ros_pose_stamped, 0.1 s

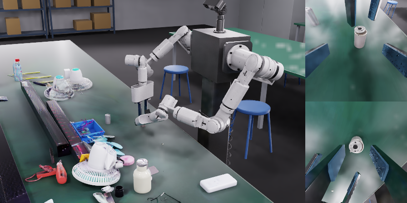R 365 -202 84, 0 -1 -100, -86 -50 1, 43. L 378 -131 58, -2 -87 -50, -100 0 4, 94. Camera 991 1675 880, -32 -88 -34, -94 34 0
right_pose: {position: {x: 0.3651, y: -0.2015, z: 0.0842}, orientation: {x: 0.867, y: -0.499, z: 0.000, w: 0.005}}
right_gripper: {position: 0.0426}
left_pose: {position: {x: 0.3783, y: -0.1311, z: 0.0583}, orientation: {x: 0.620, y: -0.604, z: 0.342, w: 0.367}}
left_gripper: {position: 0.0940}

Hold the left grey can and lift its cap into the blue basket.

right_gripper: {position: 0.0415}
left_pose: {position: {x: 0.3721, y: -0.1547, z: 0.0617}, orientation: {x: 0.603, y: -0.603, z: 0.371, w: 0.369}}
